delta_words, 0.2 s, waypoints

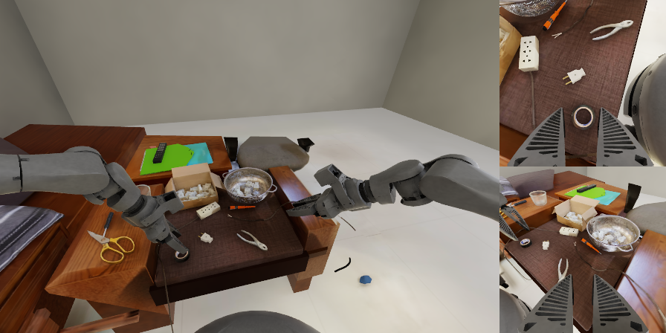R 152 486 499, -58 68 45, 61 0 79, 35. L -236 595 446, 26 94 23, 55 5 -84, 62. Base. Camera 668, 0 54 84, 100 0 0

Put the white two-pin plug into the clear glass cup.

R tipaway 0 open 1 L right 8 away 11 tipnear 1 cw 11 tipleft 1 open 2 B500500500
